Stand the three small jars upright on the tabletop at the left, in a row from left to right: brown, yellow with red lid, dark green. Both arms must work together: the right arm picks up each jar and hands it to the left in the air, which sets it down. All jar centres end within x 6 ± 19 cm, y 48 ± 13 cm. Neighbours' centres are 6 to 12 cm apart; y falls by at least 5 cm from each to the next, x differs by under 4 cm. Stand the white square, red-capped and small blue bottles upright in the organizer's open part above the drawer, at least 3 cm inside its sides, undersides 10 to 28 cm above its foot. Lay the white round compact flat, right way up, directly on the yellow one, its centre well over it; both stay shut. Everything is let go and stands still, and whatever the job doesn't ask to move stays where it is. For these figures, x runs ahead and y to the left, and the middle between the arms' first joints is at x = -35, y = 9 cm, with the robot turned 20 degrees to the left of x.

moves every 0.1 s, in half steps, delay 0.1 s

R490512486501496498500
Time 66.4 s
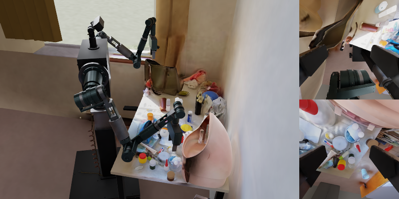C534 R531752500496600501517501401080e471735479 L504700702500600497515497401080e472706705

R483524467499490497500
R477530459499488497467
R476534457499490497467
R474540456498490499487
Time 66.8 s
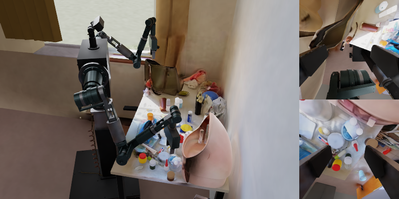C534 R527758494499600501525502403051e464737474 L504700702500600497515497401080e472705705

R475544459498490499500
R482542469498492499500e456508459
R489542480e466504466
R494524486
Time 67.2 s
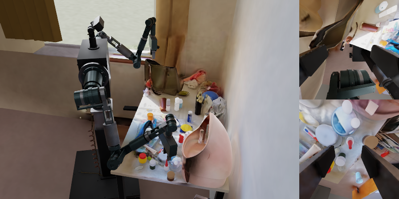C534 R524765488500600501530501405048e456739469 L504700702500600497515497401080e472705705

R498508493
R501502496
R501502496
R502500494
R502500494
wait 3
R500524500
R502548501
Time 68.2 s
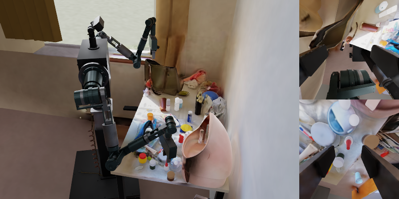C534 R524768487501600501530500405048e453740467 L504700702500600497515497401080e472705705

R498562499
R498566499
R496556501
R496544501
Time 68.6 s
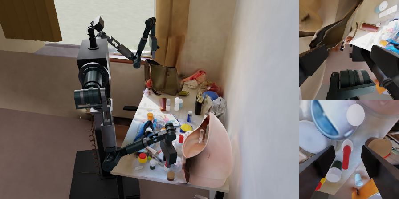C534 R524781487500600501530500405048e448741467 L504700702500600497515497401080e472705705

R498536499e486500491
R498530499e488500490
R499516497500500500495
R500504500500500500495
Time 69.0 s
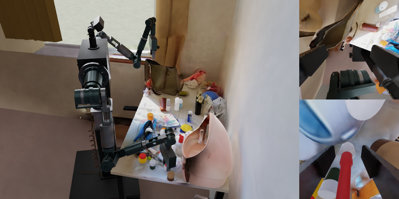C534 R524787487500600501531501405045e446742467 L504700702500600497515497401080e472705705

R500500500500500500492
R500500500500500500492
R500500500500500500492
R500500500500500500492
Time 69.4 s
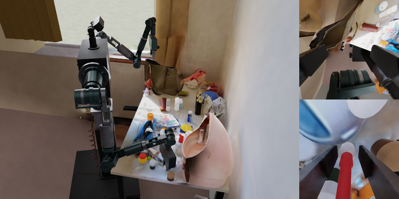C534 R524787487500600501531501405035e446742467 L504700702500600497515497401080e472705705

R500500500500500500492
R500500500500500500492
R500500500500500500492
R500500500500500500492
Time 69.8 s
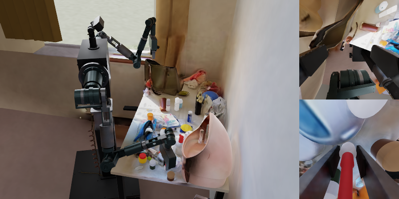C534 R524787487500600501531501405028e446742467 L504700702500600497515497401080e472705705

R500500500500500500495
R500500500500500500495
R500500500500500500506
hold
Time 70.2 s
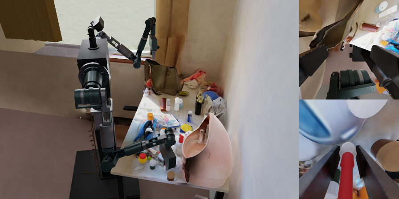C534 R524787487500600501531501405027e446742467 L504700702500600497515497401080e472705705

hold
hold
R500474500
R500448500
R504414499499506497500
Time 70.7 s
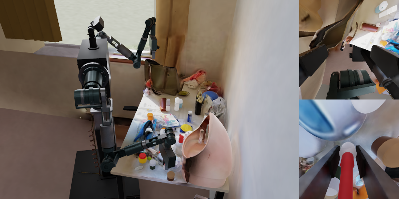C534 R523783488499600501531501405027e449741467 L504700702500600497515497401080e472705705

R505390497499514497500
R529380507501520498500
R552380516501524498500
R569384521501526498500
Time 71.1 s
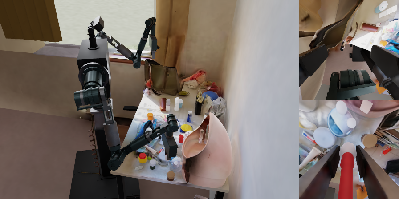C534 R528758488499600500517500401027e463736469 L504700702500600497515497401080e472705705

R577388522501526498500
R591416518501524498500e601436525
R603442513501524498500e587436525
R598484510501524498500
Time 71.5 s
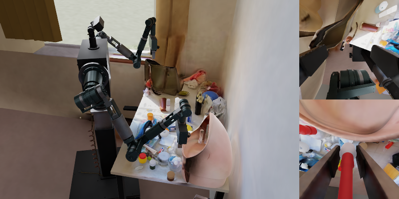C534 R546741491500600500497500400027e482726476 L504700702500600497515497401080e472705705

R589518511501522498500
R563554511500518500500
R546574514500516500500
R524570512501512503500
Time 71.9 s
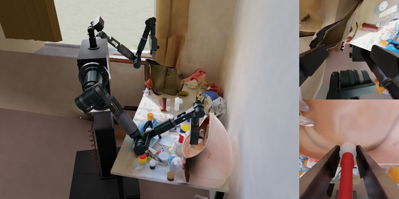C534 R561748493502600500484500401027e489721481 L504700702500600497515497401080e472705705

R510556507501506503500
R503544503
R499538502
R498520499
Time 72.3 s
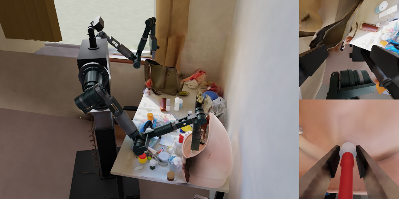C534 R563760495501600501480501402027e487723483 L504700702500600497515497401080e472705705

R498506499
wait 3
R500502500
R500504500
R500504500
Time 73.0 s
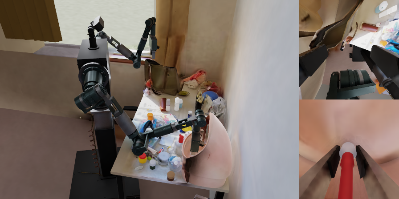C534 R563762494500600501479501402027e486724483 L504700702500600497515497401080e472705705

R500504500
R500506500
R500506500
R500500500
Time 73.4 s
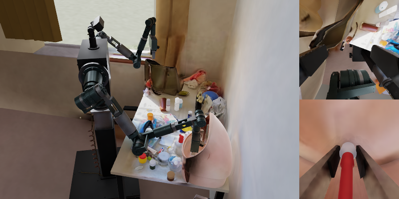C534 R563762494501600501479501402027e486724483 L504700702500600497515497401080e472705705

R500500500
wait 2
R500500500500500500516
R500500500500500500516
R500500500500500500506
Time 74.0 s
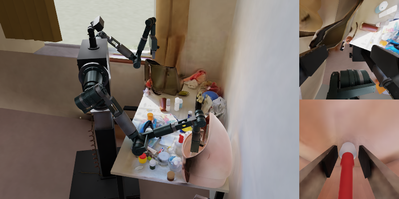C534 R563762494501600501479501402043e486724483 L504700702500600497515497401080e472705705

hold
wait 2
R500474500
R500448500
R503422499
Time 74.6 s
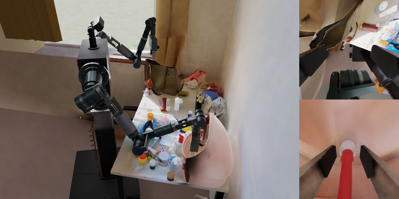C534 R562758495499600501480501402043e487723483 L504700702500600497515497401080e472705705

R502408501
R488422519498498493500
R470440537497494489500
R467470573498488485500
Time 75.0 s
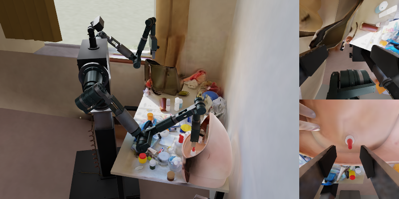C534 R559741498503600499481500402043e490720485 L504700702500600497515497401080e472705705

R474488603498484480500
R481504622498480480500
R486510632500480481500
R492516634499480483505
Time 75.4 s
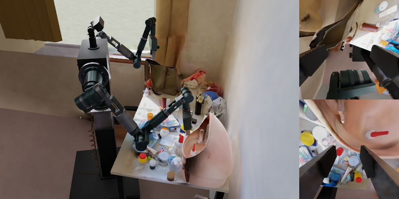C534 R555741522518598500494501400043e485725494 L504700702500600497515497401080e472705705

R496518635499480483505
R501524632501480484500
R507528632503480484500
R511530631503482484500
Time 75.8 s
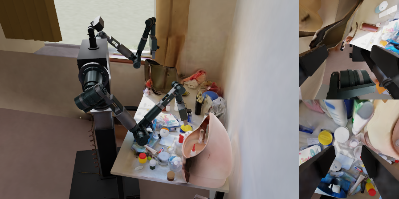C534 R557745550531595504508501400047e480727506 L504700702500600497515497401080e472705705

R512530629501482484500
R514530628502482486500
R516528629502482486500
R519528627502484486500
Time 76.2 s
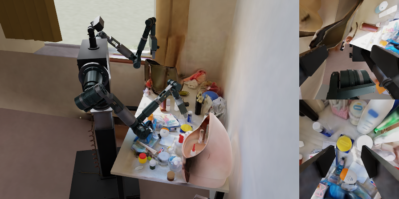C534 R560752577542590510521501402047e478725516 L504700702500600497515497401080e472705705

R519530626504484489500
R521536599503486490500e517472526
R522540576502490492500e523472513
R524540539
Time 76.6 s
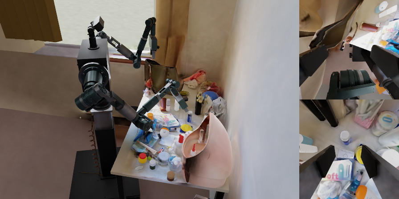C534 R565760599547587516531501405047e479721523 L504700702500600497515497401080e472705705

R518534516
R510520503
R502504501e510494495
Re511494493
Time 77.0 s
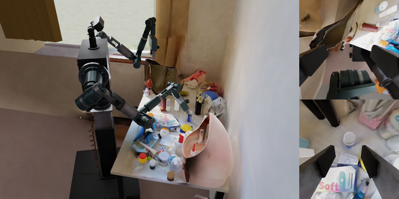C534 R567764601547587516531501405047e480719524 L504700702500600497515497401080e472705705

hold
hold
hold
R518522503
R534544506
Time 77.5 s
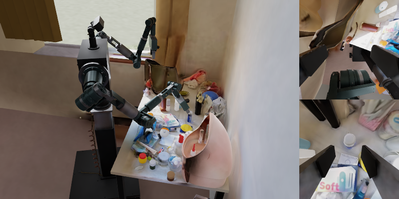C534 R569765602548586516531501405047e482718524 L504700702500600497515497401080e472705705

R532552506
R527546506e521474507
R521538507e522474505
R518528503
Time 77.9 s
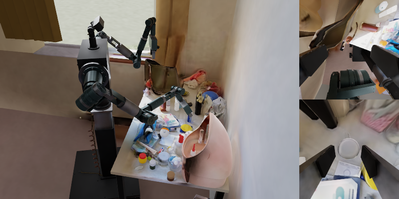C534 R575774603547586517531501405047e484715526 L504700702500600497515497401080e472705705

R510516501500500500495
R502504501500500500495
R500500500500500500492
R500498500500500500492
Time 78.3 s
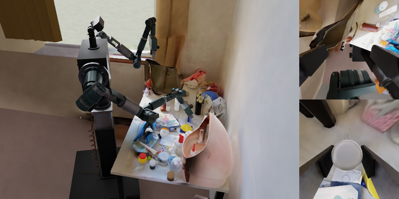C534 R576778603547586516531501405040e485713526 L504700702500600497515497401080e472705705

R500500500500500500492
R500500500500500500492
R500500500500500500492
R500500500500500500492
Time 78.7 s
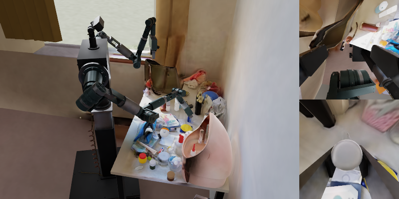C534 R576778603547587516531501405031e485713526 L504700702500600497515497401080e472705705

R500500500500500500492
R500500500500500500495
R500500500500500500495
R500498500500500500506
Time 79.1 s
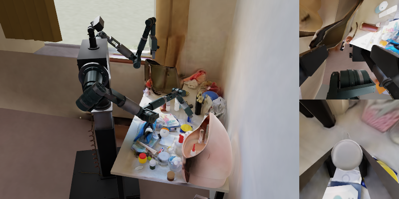C534 R576778603547587516531501405030e485713527 L504700702500600497515497401080e472705705

hold
hold
hold
R501474498
R501446498
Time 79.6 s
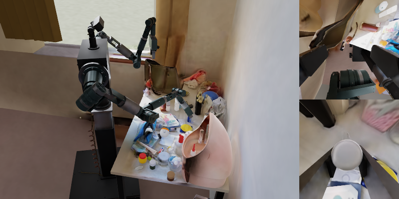C534 R576776603547587515531500405030e486713525 L504700702500600497515497401080e472705705

R491432474500508500500
R481432446500514500500
R470438415501522498500e502534432
R462438394501528498500e499536422
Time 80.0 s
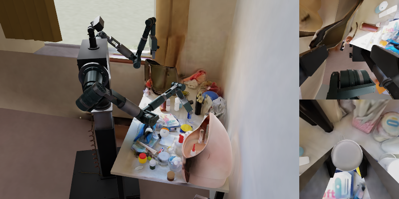C534 R572761592548587511520501402030e486716518 L504700702500600497515497401080e472705705

R460442385498528499500
R460444385500530500500
R460444385501530498500
R460444385501532498500
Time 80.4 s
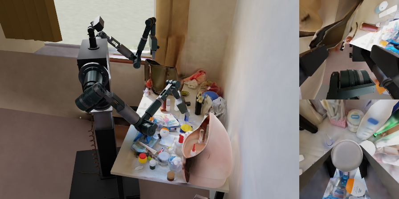C534 R564750571549587501502500400030e485722506 L504700702500600497515497401080e472705705

R462442386500532500500
R465442384500532500500
R467444383501534498500
R468446381501534498500
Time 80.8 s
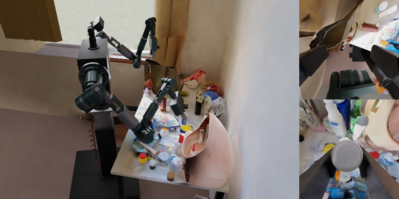C534 R556738547548587489478500403030e485724495 L504700702500600497515497401080e472705705

R478456376500534500500
R488466371500536500500
R497480367500536500500
R504490365498536499500
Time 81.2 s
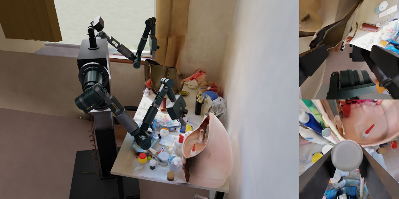C534 R552730520543587477453500412030e485724485 L504700702500600497515497401080e472705705

R507498364498536499500
R509502364500532500500
R524520384500528500500
R539536403500526500500
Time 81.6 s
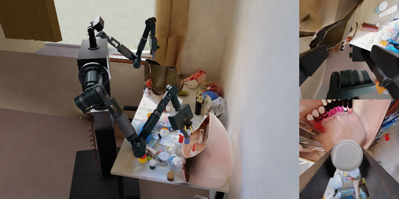C534 R555730489537587466431501428030e482724472 L504700702500600497515497401080e472705705

R542560433500520500500
R542574452500518500500e485508487
R525570474499512502500e486508491
R516556484499508502500
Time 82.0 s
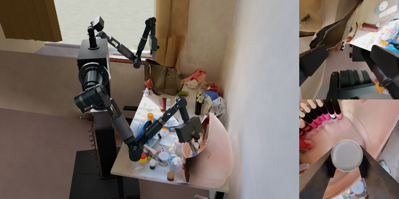C534 R563744479531587462422501437030e479726469 L504700702500600497515497401080e472705705

R506546495
R500540500
R498522499
R498506499
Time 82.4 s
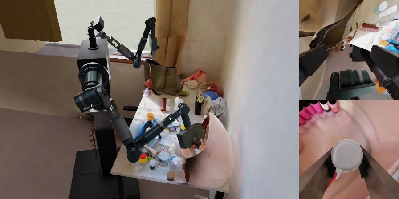C534 R564751478531587461421501438030e477728469 L504700702500600497515497401080e472705705

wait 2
R500502500
R500504500
R500504500
R500506500
R500506500
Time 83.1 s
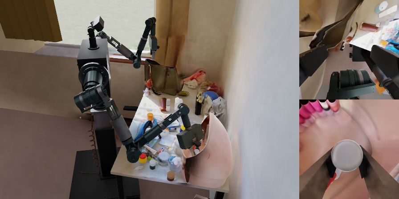C534 R564752478531587461421501438030e476728469 L504700702500600497515497401080e472705705

R498506499
R500504500
R500504500
R500504500
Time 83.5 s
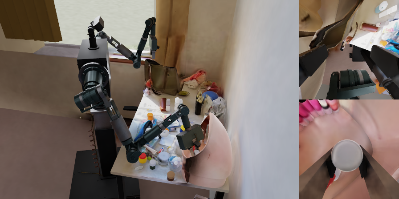C534 R564753478531587461421501438030e476728469 L504700702500600497515497401080e472705705

R500504500
R500506500
R500500500
R500500500
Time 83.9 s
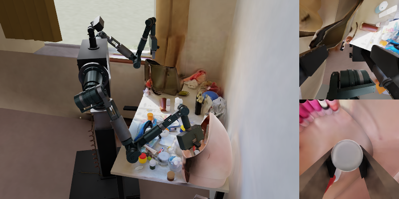C534 R564753478531587461421501438030e476729469 L504700702500600497515497401080e472705705

hold
hold
R500502500500500500516
R500502500500500500516
R500500500500500500506
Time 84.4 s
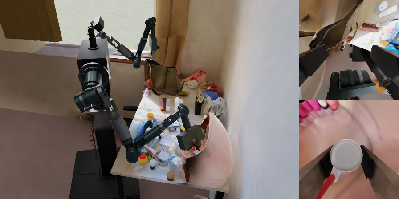C534 R564753478531587461421501439045e476729469 L504700702500600497515497401080e472705705

hold
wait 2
R493476510
R483454522
R479432542501494498500
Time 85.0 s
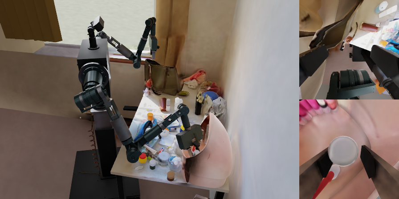C534 R562750480530587461421500439045e477728470 L504700702500600497515497401080e472705705

R472422556501488498500
R471444581499478497500
R468472601499470497500
R465494619499464497500
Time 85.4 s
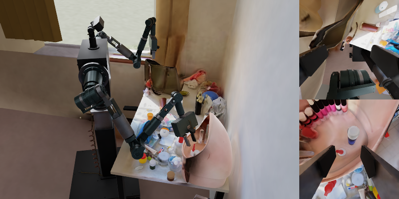C534 R557738493535586464428500430045e480726473 L504700702500600497515497401080e472705705

R464506627497460497500
R468512630497460497500
R470512631499460497500
R473512632499460497500e504500535
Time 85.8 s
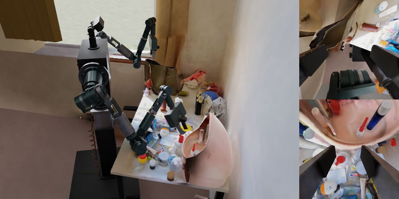C534 R549740523547585476455500411045e479728482 L504700702500600497515497401080e472705705

R477512633499460496500e508496536
R480512632499462496500
R482512633499462496500
R485512634499462496500
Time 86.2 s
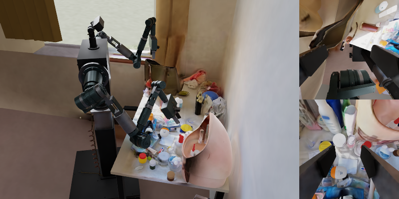C534 R545742548554583489479501402045e479728490 L504700702500600497515497401080e472705705

R485512634499462496500
R487512634499464496500
R490512633499464496500
R492512634500464494500
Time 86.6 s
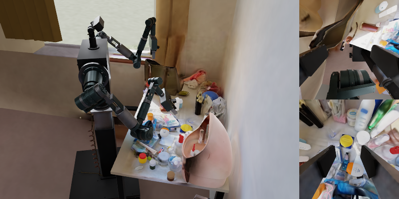C534 R543745580559581507510501400045e480727503 L504700702500600497515497401080e472705705

R492514634502466494500
R492514634501466496500
R494514632501466496500
R497514631501466496500
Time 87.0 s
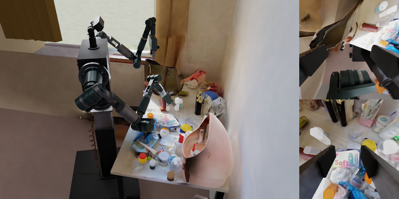C534 R542748608558578523535501406045e480723515 L504700702500600497515497401080e472705705

R498518627501468496500
R507524605501476496500
R514532584501482498500
R518532550500490500500e513474525
